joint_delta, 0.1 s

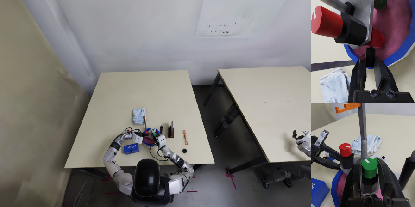R joints -34 -37 29 -32 57 29 -29, 336 -19 169, 87 50 -8, 49 -87 -5, 22. L joints -73 61 -71 25 -19 -28 -44, 360 77 106, 33 -69 -65, -71 27 -65, 14. Camera -65 -41 1072, 62 1 -79, 0 -100 -2

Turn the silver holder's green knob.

R505436474571511437719478 L500505499488510505510486
